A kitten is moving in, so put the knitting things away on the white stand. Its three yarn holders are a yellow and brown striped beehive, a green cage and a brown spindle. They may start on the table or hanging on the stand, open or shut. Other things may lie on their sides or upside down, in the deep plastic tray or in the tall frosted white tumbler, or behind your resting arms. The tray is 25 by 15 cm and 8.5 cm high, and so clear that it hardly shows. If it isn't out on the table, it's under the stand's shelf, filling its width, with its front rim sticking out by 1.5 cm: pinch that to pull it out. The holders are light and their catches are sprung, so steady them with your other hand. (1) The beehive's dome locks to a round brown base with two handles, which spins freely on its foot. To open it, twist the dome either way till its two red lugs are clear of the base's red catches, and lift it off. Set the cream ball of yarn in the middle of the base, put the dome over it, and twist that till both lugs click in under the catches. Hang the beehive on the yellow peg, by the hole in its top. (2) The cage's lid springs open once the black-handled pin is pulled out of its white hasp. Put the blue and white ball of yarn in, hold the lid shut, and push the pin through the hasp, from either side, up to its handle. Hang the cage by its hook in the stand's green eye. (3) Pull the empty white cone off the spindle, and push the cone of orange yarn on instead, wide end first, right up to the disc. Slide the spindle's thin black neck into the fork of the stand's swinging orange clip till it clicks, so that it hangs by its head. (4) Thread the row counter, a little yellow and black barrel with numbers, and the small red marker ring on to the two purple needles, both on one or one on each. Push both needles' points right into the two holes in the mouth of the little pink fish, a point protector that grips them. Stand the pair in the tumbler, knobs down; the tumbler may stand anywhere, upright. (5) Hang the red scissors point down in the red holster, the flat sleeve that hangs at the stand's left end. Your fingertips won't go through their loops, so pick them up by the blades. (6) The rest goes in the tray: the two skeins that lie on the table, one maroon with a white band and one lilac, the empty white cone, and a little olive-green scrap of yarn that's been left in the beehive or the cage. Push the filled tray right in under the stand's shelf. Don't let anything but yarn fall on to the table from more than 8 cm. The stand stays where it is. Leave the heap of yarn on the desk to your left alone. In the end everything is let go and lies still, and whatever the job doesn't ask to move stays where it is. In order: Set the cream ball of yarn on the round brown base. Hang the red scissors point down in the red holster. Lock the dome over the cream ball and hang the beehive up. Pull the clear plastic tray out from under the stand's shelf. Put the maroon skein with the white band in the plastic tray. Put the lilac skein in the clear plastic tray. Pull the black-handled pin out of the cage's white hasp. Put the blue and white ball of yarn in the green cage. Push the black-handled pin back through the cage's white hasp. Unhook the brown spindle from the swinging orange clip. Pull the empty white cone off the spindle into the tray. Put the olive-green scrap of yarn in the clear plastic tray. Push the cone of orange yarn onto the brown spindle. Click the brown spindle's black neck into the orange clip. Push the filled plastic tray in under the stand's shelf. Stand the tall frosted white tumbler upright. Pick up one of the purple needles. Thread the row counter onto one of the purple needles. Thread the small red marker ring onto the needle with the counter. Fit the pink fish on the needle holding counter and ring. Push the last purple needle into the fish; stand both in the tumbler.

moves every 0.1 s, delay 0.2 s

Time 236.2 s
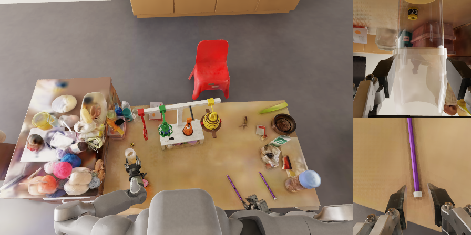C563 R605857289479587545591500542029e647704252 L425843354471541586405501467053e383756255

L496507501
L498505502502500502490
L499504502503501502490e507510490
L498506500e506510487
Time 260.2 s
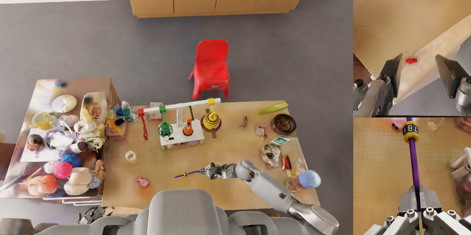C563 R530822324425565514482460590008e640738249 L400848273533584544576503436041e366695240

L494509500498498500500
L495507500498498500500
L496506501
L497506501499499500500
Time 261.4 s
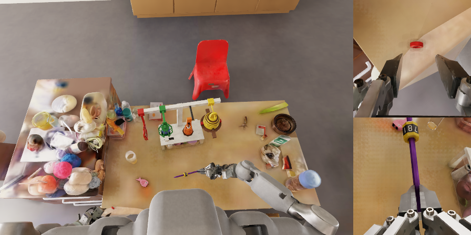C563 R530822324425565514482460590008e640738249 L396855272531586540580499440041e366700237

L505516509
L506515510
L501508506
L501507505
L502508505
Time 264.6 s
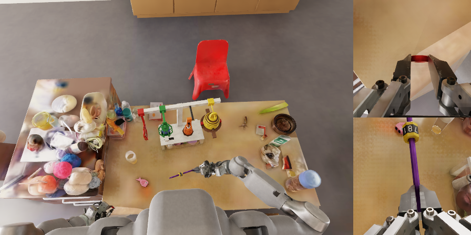C563 R520819326428568508472461588008e635747255 L405855276535587534579491439021e366701236

R476489504501496499493 L522487500496502495490
R476490503501496499493e483519513 L522486502496502495490
R473491503502494498493e478522519 L527482501492503493490
R465486506502493499493 L532477506492504492490
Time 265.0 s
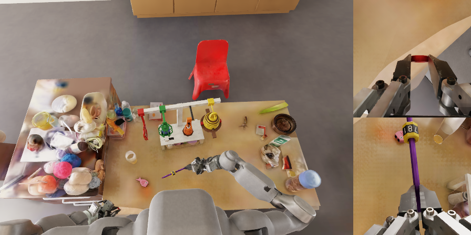C563 R510816327430572504464461585008e628755263 L416850274544587523575478438021e366696238

R479491505501496499493 L519485505496503495490
R479491505501496499493 L517485510496502495490
R475493503501495497493 L521481512493503494490
R466488505502494497493 L525476520494504493490
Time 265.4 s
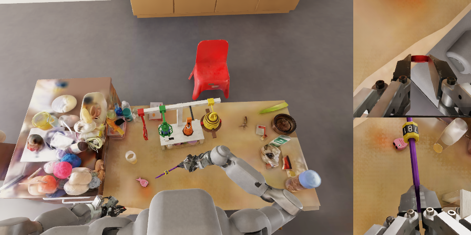C563 R499812329432573499456461581008e619762272 L427842275554584510569463438021e366695238

R478492503501496498493 L517484514496502495490
R491495502 L515484516496502495490
L518480518494503494490
L519477527495503494490
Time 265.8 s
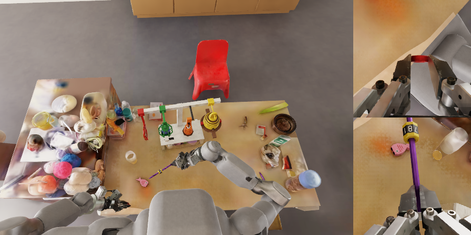C563 R491809331434575497452460578008e614765278 L434835279560580501564453439021e366697237

L511485519497502496490
L511485519497502496490
L515482519494502494490
L519477527494502493490
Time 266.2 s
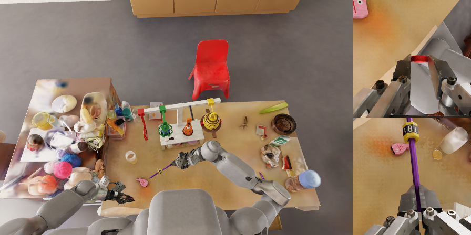C563 R491809331434575497452460578008e614765279 L440828286565576492558444441021e366705235

L510486519497502496490
L511485521497502496490
L515481519493502495490
L519477526495502493490
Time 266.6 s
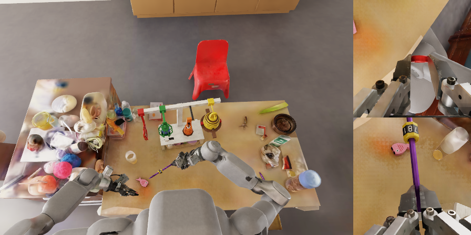C563 R491809331434575497452461578008e614765279 L446821292570569482551435444021e367717236

L511486518497502496490
L507489514497502497490
L508489511496502497490
L508490511496502497490
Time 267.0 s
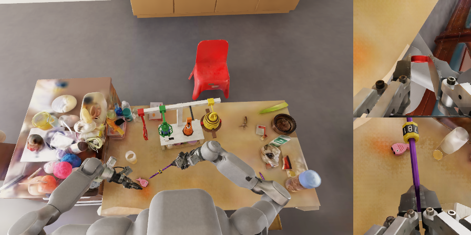C563 R491809331434575497452461578008e614765279 L453813300574562476544428447021e367722244

L506492509497501498490
L504494507498501499490
L503496505498501499490
L503496504
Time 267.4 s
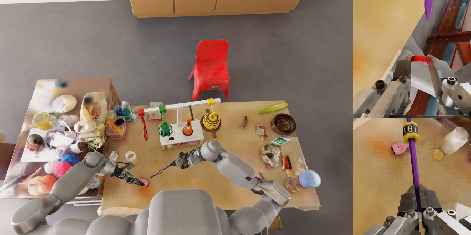C563 R491809331434575497452461578008e614765279 L456809304576559472540424449021e368719252

Re503496503 L502497503498500499490
Re503496503 L503497503
L503497503499501499490
L503497503
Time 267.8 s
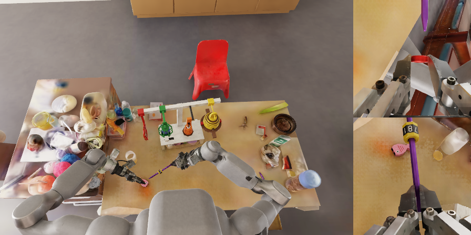C563 R491809330434575497452461578008e614764279 L457808305577557471539422451021e368718256

L502498502499500499490
hold
hold
hold
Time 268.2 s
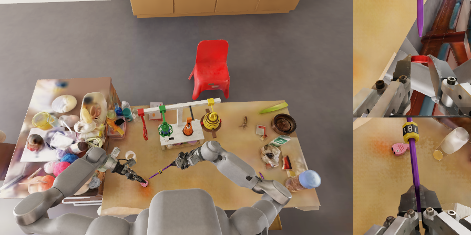C563 R491810331434575497452461578008e615764279 L458807306577556470538421451021e368717258

hold
L506500504499500501490
L511500509
L511500510
L509501508499500501490e503493517
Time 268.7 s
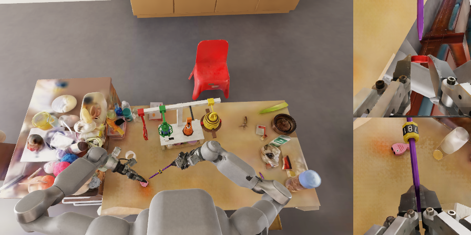C563 R491810331434575497452461578008e615764279 L461806308577556469538421452021e369716261

L508502507e503493516
L507502507
L508502507
L510502507
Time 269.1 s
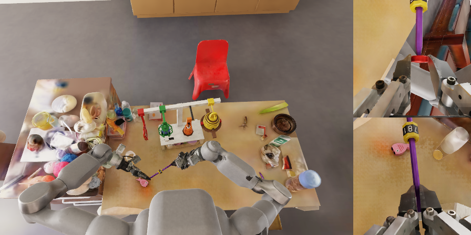C563 R491810331434575497452461578008e615764279 L464807311577556469538421453021e371714268

L512502509e505494517
L512502509e506491519
L508502507
L504502504
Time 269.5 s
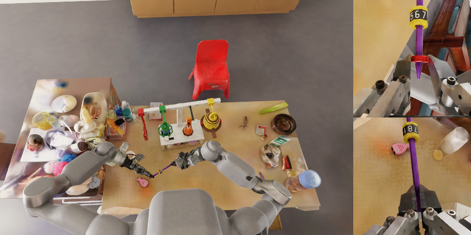C563 R492810331434575497452461578008e615764279 L470807315577556469538421453021e373714274

L504501504
L505501504e505489513
L506501504e506486516
L503502503
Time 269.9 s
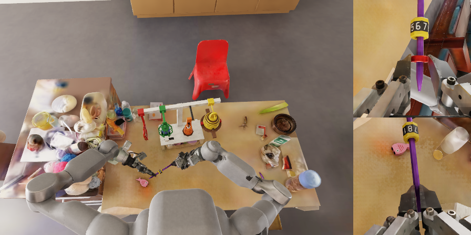C563 R492810331434575497452461578008e615764279 L472807316577555469538420453021e374713277

L503502503
L504502504
L504501504e506488513
L502501502e505488511
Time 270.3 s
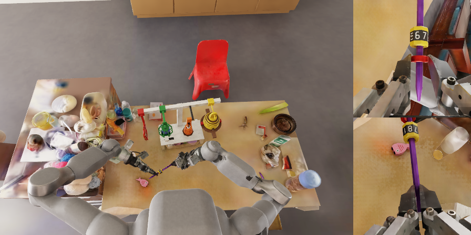C563 R492810331434575497452461578008e615764279 L474808317577556469539421453021e376709282

L498502500
hold
hold
hold
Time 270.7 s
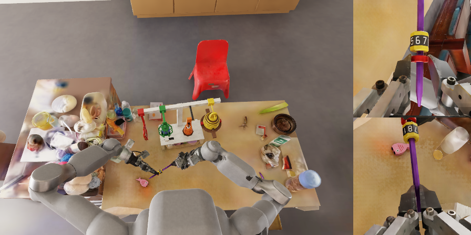C563 R492810331434575497452461578008e615764279 L475808318577556469538421453021e377707284

L499500500501500501540
L499500500501500501540
L500500498500500500536
L500500498499500500517
L500500499499500500505
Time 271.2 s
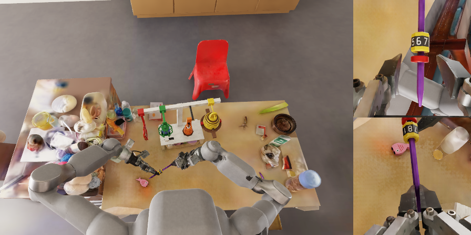C563 R492810331434575497452461578008e615764279 L475808318576557469539421452056e377707284

hold
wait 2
L488493503500499501500
L476486509500497502500
L472484513501496503500
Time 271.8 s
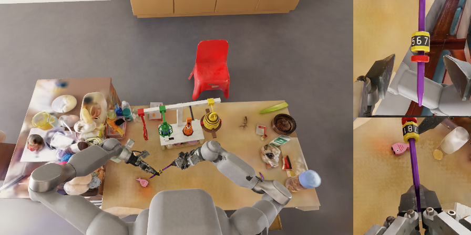C563 R492810331434575497452461578008e615764279 L473807318576557469540421453061e376706283

L479497511500491507500e495483488
L486508509499486510500e495483487
L490513502499486511500
L494514501499487511500
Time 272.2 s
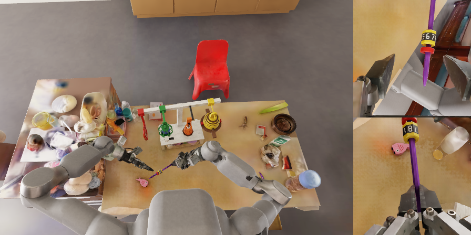C563 R492810331434575497452461578008e615764279 L464806324574564479553426460061e374702277

L497514500499487511500
L497514501499486511500e498490493
L497513501498486510500e501487499
L496515500498487511500
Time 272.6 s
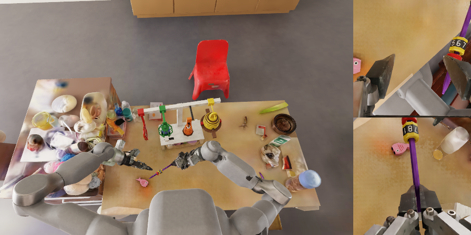C563 R492810331434575497452461578008e615764279 L460814326563577496575438477061e372699272

L496517499497486511500
L497517498497486510500
L495518498496486509500
L495518496494486508500e506495515
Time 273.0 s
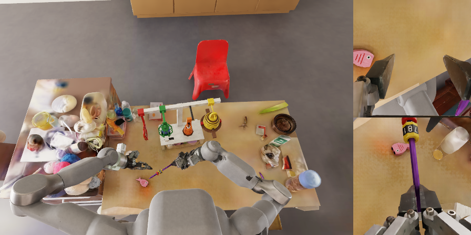C563 R492810331434575497452461578008e615764279 L457820328551586505586449495061e372697273

L494520495493485508500e508496518
L492520495492485507500
L492521493491486505500
L490522495490486505500
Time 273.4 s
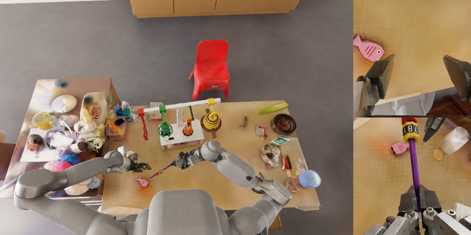C563 R492810331434575497452461578008e615764279 L454828326540592506589460520061e375697279

L489522495490485504500
L489521495490485503500e500519502
L488522494489485503500e498524499
L490521496489484503500
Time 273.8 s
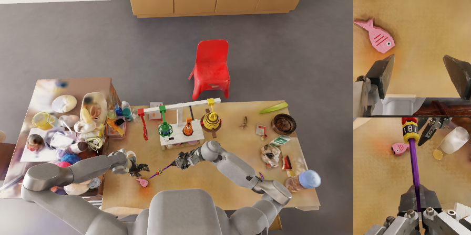C563 R492810331434575497452461578008e615764279 L450837323533594499585471544061e376702282

L489522496490485503500
L490522495490485502500
L492520495490484502500e496562462
L494516498492486501500
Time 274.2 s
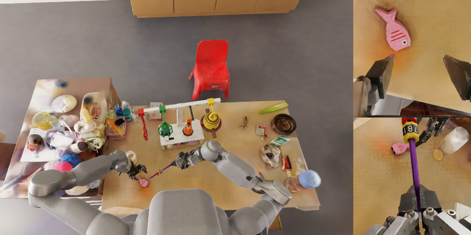C563 R492810331434575497452461578008e615764279 L445846320529595490574484565061e375717277

L495513499494489500500
L496507500497494500500
L498506499498495501500
L497506499497495501500
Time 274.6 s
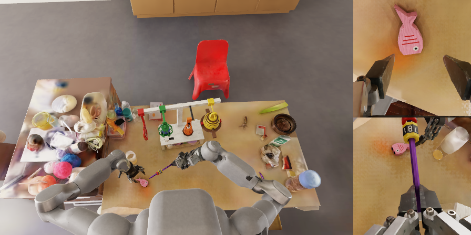C563 R492810331434575497452461578008e615764279 L443852319529595486564491576061e375733267

L498507498496495501500e504518492
L497506499497495501500
L497505500498496500500
L496505499497496500500
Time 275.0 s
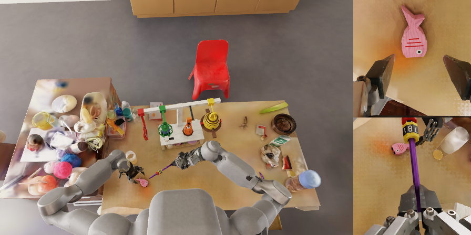C563 R492810331434575497452461578008e615764279 L442854318529594484559496581061e376739265

L497505499497496501500
L499503500499497501500
Le501505496
Le501504497
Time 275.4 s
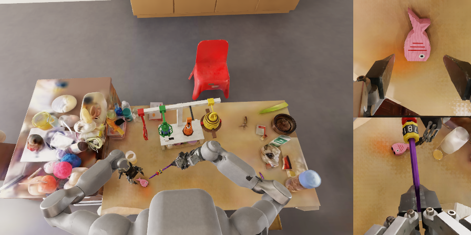C563 R492810331434575497452461578008e615764279 L440856317529594482555499584061e377742264

hold
hold
hold
L503509498
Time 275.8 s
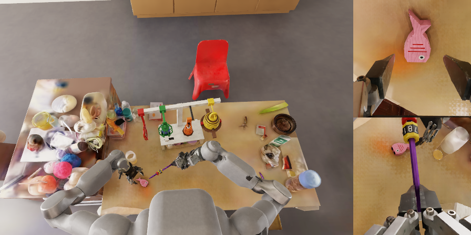C563 R492810331434575497452461578008e615764279 L440856318529594482554499584061e378743263

L505517497
L504518494
L502515496e509520491
L501512497e510522488
L503509497
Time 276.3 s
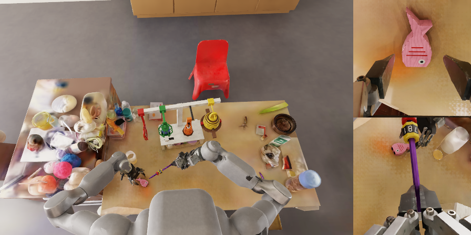C563 R492810331434575497452461578008e615764279 L442862316528594482555499583061e379747263

L500507499
L501506500
L501506500e507513493
L501507498e508515491
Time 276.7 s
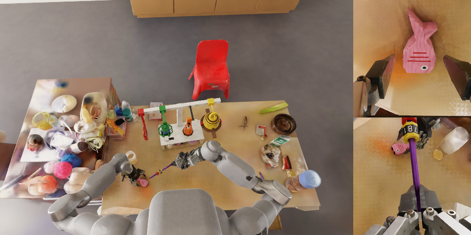C563 R492810331434575497452461578008e615764279 L443865316529594482555499584061e382752260

L502506498
L500504499
L499502500
Le503505497
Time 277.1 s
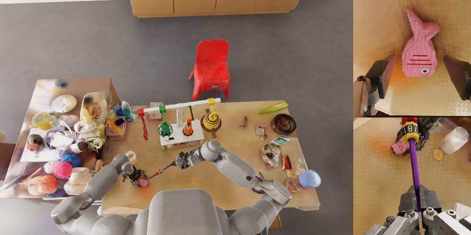C563 R492810331434575497452461578008e615764279 L444867315529594482555499584061e384756258

Le503505497
hold
hold
hold
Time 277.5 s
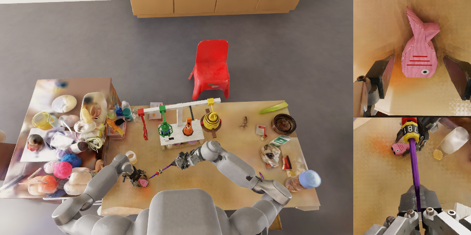C563 R492810331434575497452461578008e615764279 L444868315529594482554499584061e384757257

L499500500500500500460
L499500500500500500460
L499500500500500500460
L499500500500500500460
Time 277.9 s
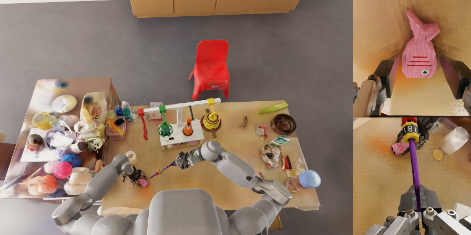C563 R492810331434575497452461578008e615764279 L444868315529594482555499584041e384757257

L500500500500500500460
L500500500500500500460
hold
hold
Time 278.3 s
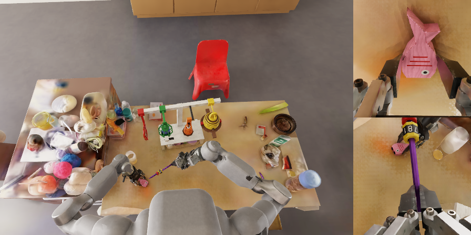C563 R492810331434575497452461578008e616763278 L444868315529594482555499584041e383755256

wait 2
R511497501501504501493 L502486503502499499490
R522495503503509502493 L504471506504497499490
R529495503504512501493 L506463509506497499490
R518497499502507500493 L507477505504499499490e498499487
R520496499502507501493 L510480508508497499490e499502481
R528493503503512502493 L515476513512493498490
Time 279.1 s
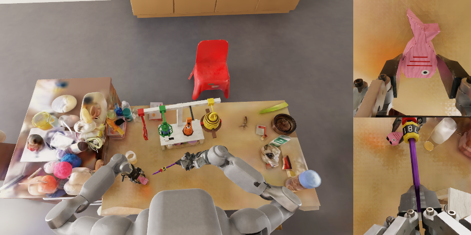C563 R500807332433574509463456582008e624759269 L445857318530595489552494585041e380752253

R528496501503510501493 L514476512511495498490
R525497499503510501493 L514476512511495498490
R527497501504513502493e519480466 L515473515513493498490e498498478
R524500498502510501493e515484472 L513477511510495498490e501502480
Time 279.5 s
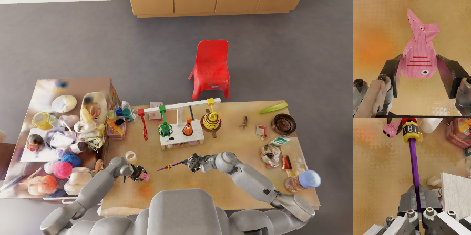C563 R509804334433570523478451584008e631753259 L450848323533594507543478588041e379751246

R518507496502510501493 L515476510510494498490
R515510500504513501493 L515472516513493498490
R511512495502510501493 L515476511511495498490
R501521493502510501493 L513477510511495498490e503503484
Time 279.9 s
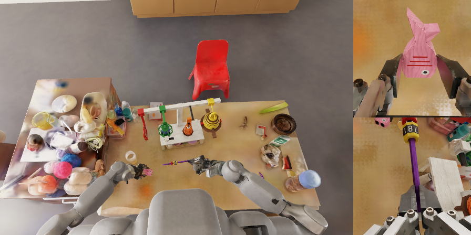C563 R517805335437567540494445583008e635748249 L455838330533590527533462586041e378750239

R496530496503512501493 L514475513512494498490e505506483
R489530489500509503493 L515477511510494498490
R491526491500507502493 L512481508508496499490
R492521495501506501493 L509485507507497499490
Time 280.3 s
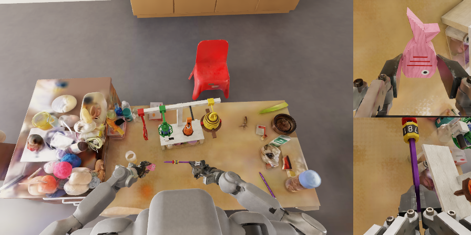C563 R517814335442564551507441581008e633752242 L460829335532584543525449582041e378750234

R492519494500504501493e485519484 L508488506506497498490
R493516495500503501493e486516485 L506490504504498499490
R495512497500503501493 L505492503503498499490
R497509498500503500493 L504493503503499499490
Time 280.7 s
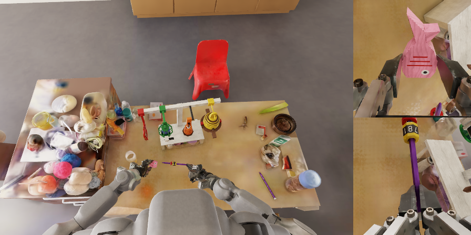C563 R514821334445562557513440579008e628758237 L462824337531580551521442579041e379751232

R497509497 L503494502503499500490
R496508497500502501493 L503494503
R497507498e492508490 L504495502502499499490
R497508497500502500493 L503495503
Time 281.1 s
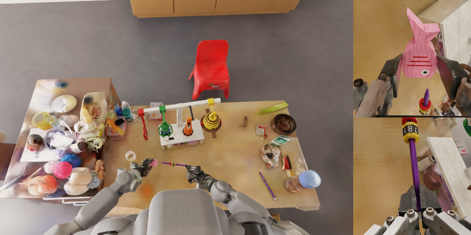C563 R513823334447561559517439578008e625762234 L463822338531578554519439577041e379751231

R498506499 L503496502502499500490
R499504499 L502496502
R500503498 L503498499
R500502499
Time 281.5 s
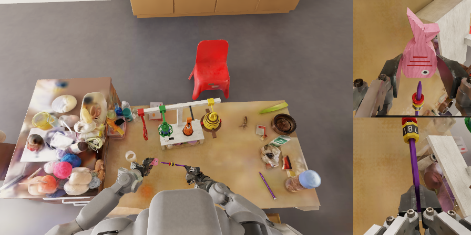C563 R512825333448561560518439577008e623764232 L464821339530577557518437576041e380752231

R499502499
hold
hold
hold
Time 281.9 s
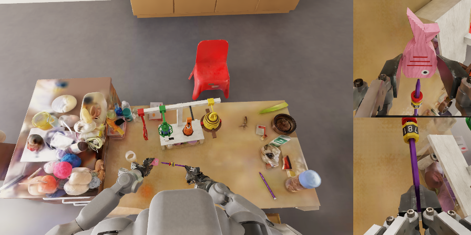C563 R512826333448561560518439577008e622764232 L464821339530577557518437575041e380753231

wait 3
L506499503500500499490
L511498506499501498490
L512499505
L510500503
L511502499
L512501499
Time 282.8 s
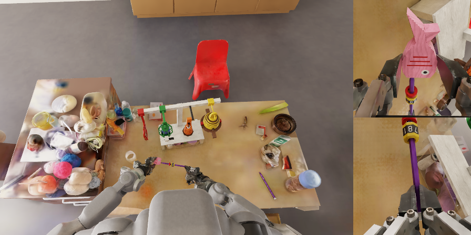C563 R512826333448561560518439577008e622764232 L469820340532577556518437576041e382756233

L514501499
L513501500
L511501499
L506500500e507508498
